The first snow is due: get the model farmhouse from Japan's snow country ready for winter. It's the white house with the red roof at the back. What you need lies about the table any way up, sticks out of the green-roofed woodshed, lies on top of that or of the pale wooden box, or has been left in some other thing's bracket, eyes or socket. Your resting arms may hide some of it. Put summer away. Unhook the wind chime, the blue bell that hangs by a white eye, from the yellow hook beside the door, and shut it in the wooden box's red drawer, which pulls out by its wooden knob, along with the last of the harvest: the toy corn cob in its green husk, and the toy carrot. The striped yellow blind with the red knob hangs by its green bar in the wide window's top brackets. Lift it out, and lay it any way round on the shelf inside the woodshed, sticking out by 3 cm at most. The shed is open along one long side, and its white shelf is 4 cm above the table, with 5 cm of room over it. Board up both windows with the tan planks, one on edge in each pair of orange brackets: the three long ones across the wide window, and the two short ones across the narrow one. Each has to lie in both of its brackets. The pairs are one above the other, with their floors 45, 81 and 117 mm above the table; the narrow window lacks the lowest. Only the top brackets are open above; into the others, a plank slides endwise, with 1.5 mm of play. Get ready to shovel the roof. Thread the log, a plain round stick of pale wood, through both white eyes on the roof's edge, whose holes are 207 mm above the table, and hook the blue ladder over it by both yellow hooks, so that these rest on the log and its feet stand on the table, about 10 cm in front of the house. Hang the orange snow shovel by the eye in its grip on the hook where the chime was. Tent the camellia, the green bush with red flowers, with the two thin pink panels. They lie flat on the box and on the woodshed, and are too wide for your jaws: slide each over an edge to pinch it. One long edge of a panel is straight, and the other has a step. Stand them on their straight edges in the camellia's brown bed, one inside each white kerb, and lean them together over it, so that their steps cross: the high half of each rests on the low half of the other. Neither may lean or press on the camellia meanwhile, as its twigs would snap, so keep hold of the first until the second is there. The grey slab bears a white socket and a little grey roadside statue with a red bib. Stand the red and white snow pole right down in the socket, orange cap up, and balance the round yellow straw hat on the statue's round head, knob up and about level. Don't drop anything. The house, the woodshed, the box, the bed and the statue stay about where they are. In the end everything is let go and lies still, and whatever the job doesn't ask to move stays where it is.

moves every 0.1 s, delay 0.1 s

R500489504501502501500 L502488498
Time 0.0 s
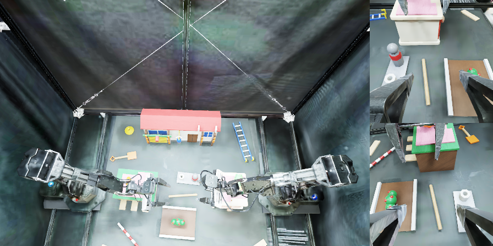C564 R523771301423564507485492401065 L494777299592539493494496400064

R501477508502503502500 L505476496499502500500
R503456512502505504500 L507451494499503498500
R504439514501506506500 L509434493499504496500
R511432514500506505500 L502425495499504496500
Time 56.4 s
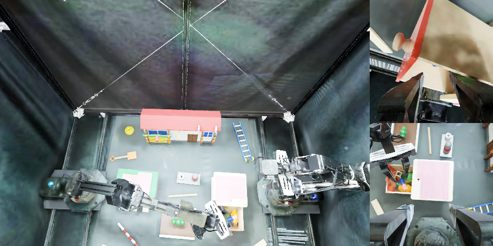C564 R581728304455589502498501400045 L559789274556582508461519590037

R493505496502496497500 L480452515500495500505
R485509493504491494500 L478460535501489502500
R473518485507482490500 L474475554502483504500
R466524481509477487500 L471485567503480504500
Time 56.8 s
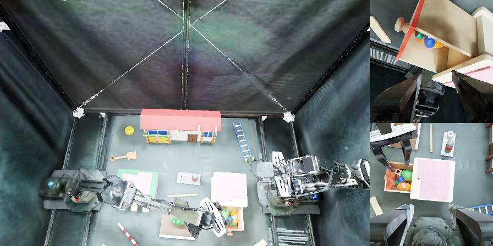C564 R576731303461592502507505400045 L552778281553584513451517586042

R465529475510474485500 L467489570504479503500
R466532471511473485500 L464491568504480503500
R469534467511472486500 L460491563504481503500
R472536464512472486500 L457493561504481503500
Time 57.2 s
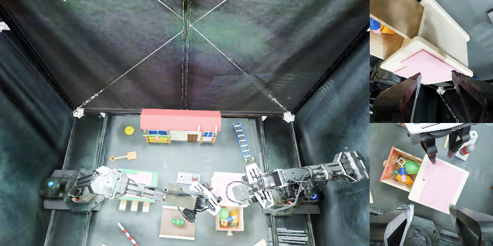C564 R564743294479598505540513409045 L541777304544585529431512571042

R477538462512472487500 L454493560505481503500
R481539460512471487500 L452494558505481503500
R487540460512471488500 L449494555505481503500
R491542459512471488500 L447494553505481502500
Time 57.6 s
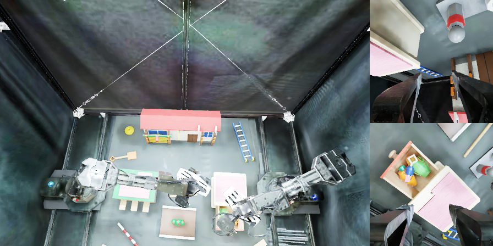C564 R556758281493599515571515431045 L526776323533585542416507553042

R496543459512471489500 L444495551506481502500
R499544459512471489500 L442496549507482502500
R504544460512471489500 L440497546507483502500
R507544461511471489500 L439497544507483502500
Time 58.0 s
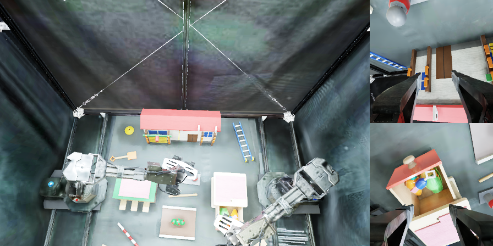C564 R555775267501596529592511462045 L508775340521582553406503533042

R509537467510475491500 L437499541507483502500
R510531474508479493500 L435500539507483502500
R508521482506484495500 L441500533507485502500
R506514487504488497500 L447500527506487502500
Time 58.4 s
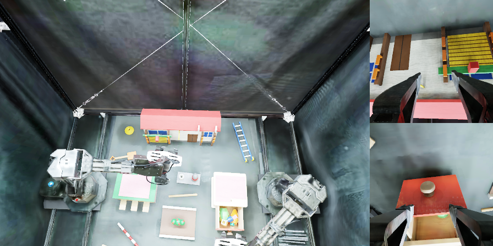C564 R558789257503591540599503488045 L488774353509578562401502513042

R503504492502493499500 L460501519505491503500
R502498495500497500500 L469502514504494503500
R501495497 L482502508502497502500
R501494498 L489502505501498502500
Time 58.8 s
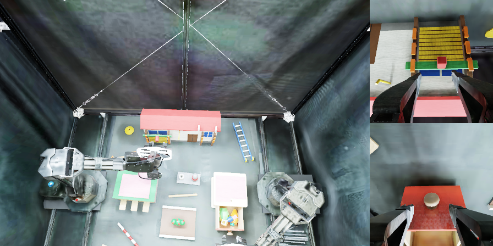C564 R559791256502590543600501492045 L478774357503576565400501504042

R501494498 L494502503
R501494498 L494503503
R501495498 L495503503
R501495499 L495503503
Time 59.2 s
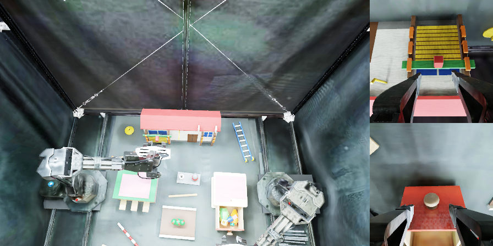C564 R559791255502590543600501493045 L477774358503576565400501504042

R500495499 L496502502
R500496500 L498501501
hold
hold
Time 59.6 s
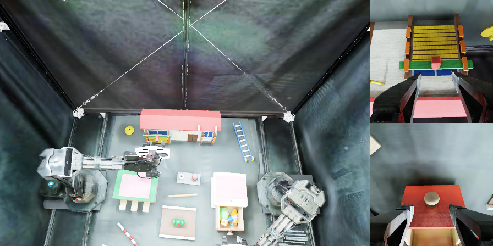C564 R559790255501591542600502493045 L476774358502576565400500503042

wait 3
R500508503
R500515507
R502521510
R502523513
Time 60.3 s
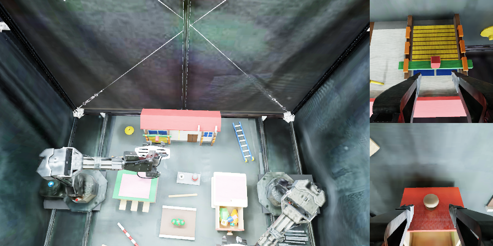C564 R559792255500592540600503495045 L476774358502576566400499503042

R502521512
R502519512503501499500
R503514509503501498492
R503511507503501498492
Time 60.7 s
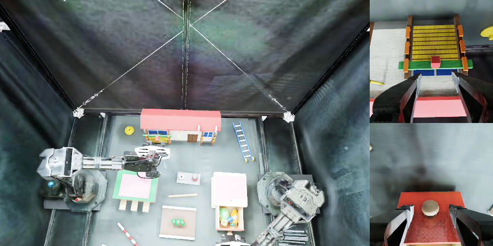C564 R559796257499592540600503495043 L476774358502576566400499503042

R503509507502502498484
R503508507502502498484
R503508507502502498484
R503507506502502499484
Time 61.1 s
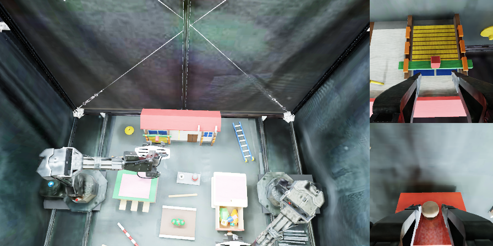C564 R559797257500591541600503495021 L476774358502576566400499503042

R502506505502501499487
R501504504501501499488
R501504502501501499492
R500502501500501500492
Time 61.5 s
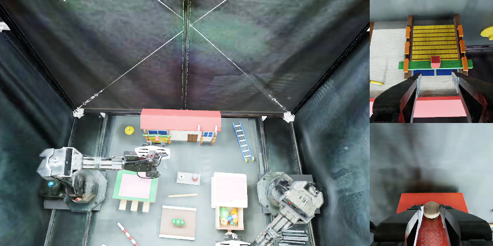C564 R559798258500591542600502494020 L476774358502576566400499503042

R500502501500500500492
hold
hold
hold
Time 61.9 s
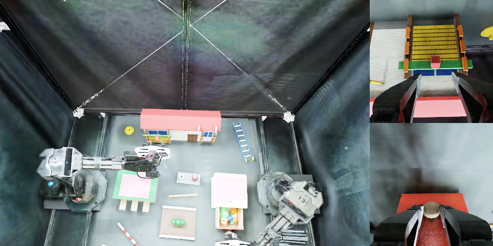C564 R559798259500591542600502494020 L476774358502576566400499503042

hold
R501500508
R502500516
R501498521
R501497522
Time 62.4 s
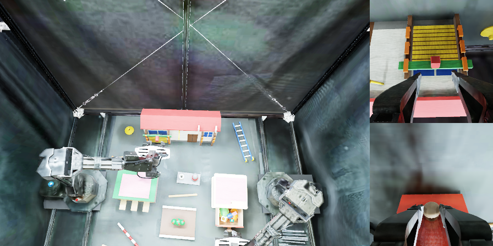C564 R559799263501591542600502494020 L476774358502576566400499503042

R501497523
R501498524
R501498524
R501499525
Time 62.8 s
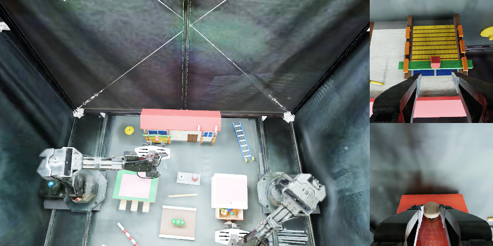C564 R560798271500591542600502494020 L476774358502576566400499503042

R501499525
R501500525
R501500523
R500501522
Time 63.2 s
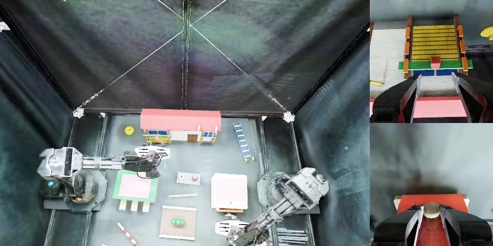C564 R560798279500591541600503494020 L476774358502576566400499503042

R501502518
R500502514
R500503509
R500504505
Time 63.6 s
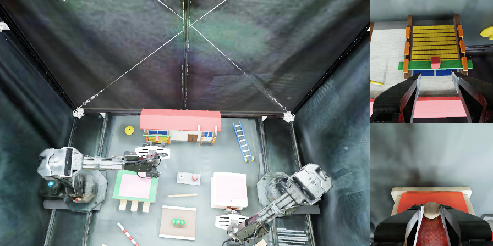C564 R560797282500591541600503493020 L476774358501576566400499503042

R500504505
R500504505
R500504505
R500504505
R500504505
R500504505
R500504505
R500504505
R500504505
R500504505
R500504505
R500504505 L500507507501500500500
R500504505 L500514513502500500500
R500504505 L499517516
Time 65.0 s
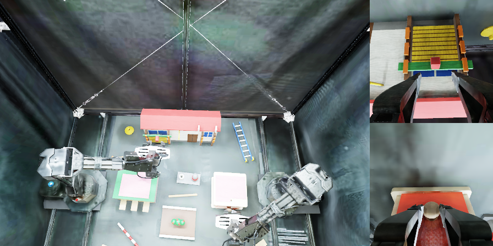C564 R560797282500591541600504493020 L476776360502575566400499504042

R500504505 L499516516
R500504505 L499512513
R500504505 L500509510
R500504505 L500505506
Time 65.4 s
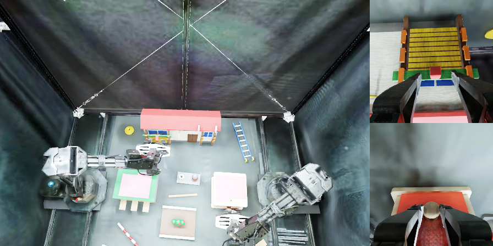C564 R560797282500591541600504493020 L476781364501574567400499503042

R500504505 L500503503
R500504505 L500501502500499500492
R500504505 L500501501500499500492
R500504505 L500500501500499499484
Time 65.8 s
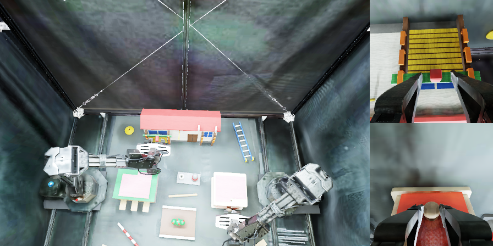C564 R560797282500591541600504493020 L476782364501574567400498503035

R500504505 L500499501500499499484
R500504505 L500499501500500500484
R500504505 L500499501500500500486
R500504505 L500499501500500499488
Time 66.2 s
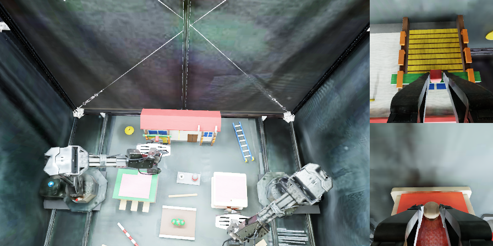C564 R560797282500591541600504493020 L476782364501574567400499503015

R500504505 L500499501500500500489
R500504505 L500499500500500500494
R500504505 L500499500500500500494
R500504505 L501499501501500500493
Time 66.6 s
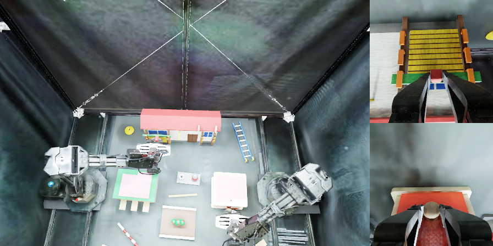C564 R560797282500591541600504493020 L476782365501574567400499503015

R500504505
R500504505
R500504505
R500504505
R500504505
R500504505
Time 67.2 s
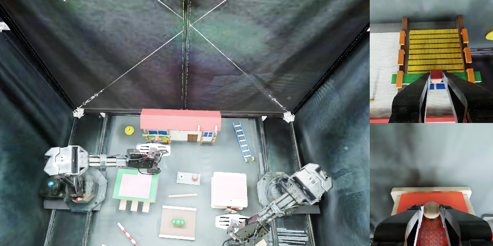C564 R560797282500591541600504493020 L476782365501574567400499503015

R500504505
R500504505
R500504505
R500504505
R500504505
R500504505
R500504505 L500493500
R500504505 L500487500
R500504505 L500482500
R500504505 L501479500
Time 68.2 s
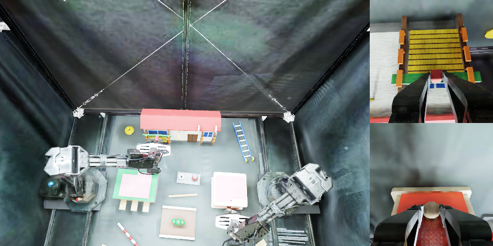C564 R560797282500591541600504493020 L476780365500574567400497503015

R500504505 L500479500
R500504505 L501482500
R500504505 L500485497
R500504505 L501488495
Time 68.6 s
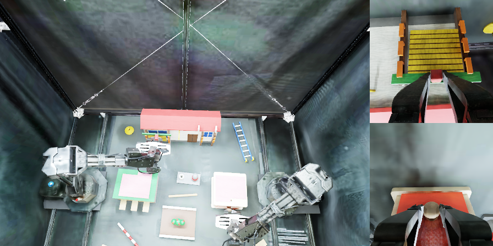C564 R560797282500591541600504493020 L476777365499574567400497503015

R500504505 L500488487
R500504505 L501489479
R500504505 L501490474
R500504505 L501493473
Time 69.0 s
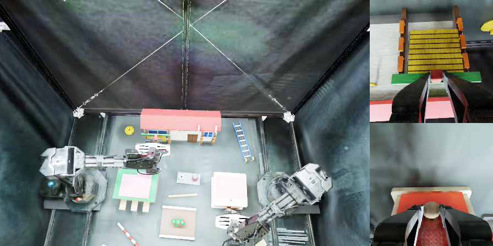C564 R560797282500591541600504493020 L476774361499573568400497502015

R500504505 L500495481
R500504505 L500496488
R500504505 L499497493
R500504505 L499497494
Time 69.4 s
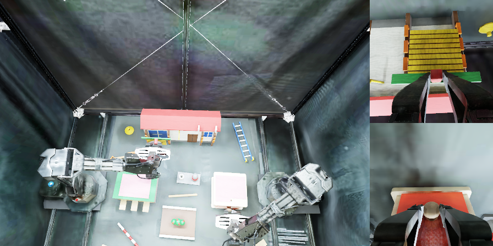C564 R560797282500591541600504493020 L476774358500573568400497502015

R500504505 L499497494
R500504505 L499498494
R500504505 L500499495
R500504505 L499500497
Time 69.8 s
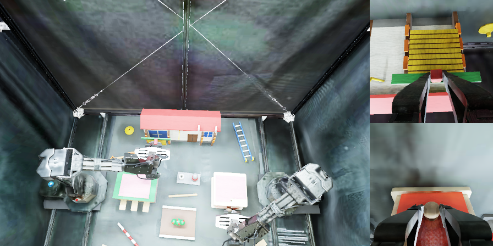C564 R560797282500591541600504493020 L476773357501574568400499502015

R500504505 L499501498
R500504505
R500504505
R500504505
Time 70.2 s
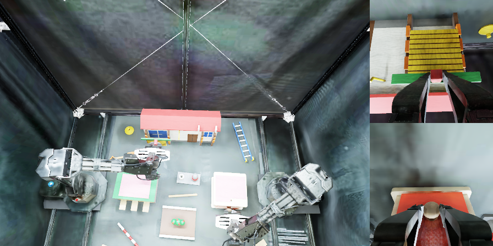C564 R560797282500591541600504493020 L476773356501574567400499503015

R500504505
R500504505
R500504505501500499523 L500494497500494496490
R500504505501500499524 L502487493500489493490
R499493500501499499516 L504479486501481489490
R498481492 L506475481502476485490
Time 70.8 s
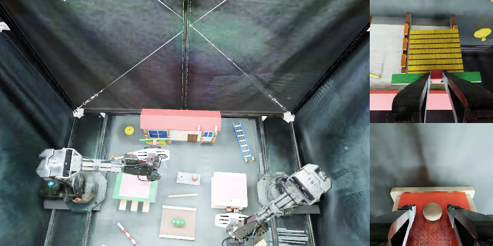C564 R561799284501591542600502492041 L475771355498574567400504493015

R496468489499503502500 L506479479503472484490
R493459486496506505500 L506483479503471485490
R492453494492515510500 L506490481504471485490
R491451502489522514500 L506493482505470485490
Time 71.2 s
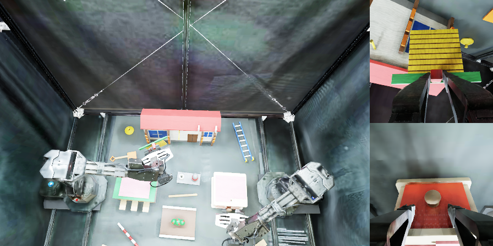C564 R561789282503592540599504485042 L476763347488573568414527456015

R492450511488527517500 L507498484506470485490
R493449513487528517500 L507501486507471486490
R497449514487528517500 L508504489508471485490
R498448515486528517500 L508506492509471485490
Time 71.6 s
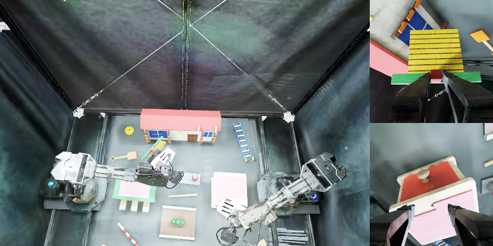C564 R560774288498596528586516452042 L477762343476570567443546431015

R502447515486528517500 L508507494510472484490
R505447516486528517500 L507506495511472484490
R509448516486528517500 L507505497512473483490
R511448516486528517500 L507504499512473483490
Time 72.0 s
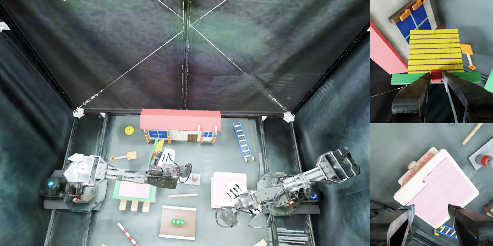C564 R563758295487598515560520423042 L479764341466567566481563425015

R515448515486527517500 L506502501512473483490
R518448514486526517500 L505501502513473482490
R523449513486526518500 L503500505514473482490
R525451511486526518500 L503500505514474482490
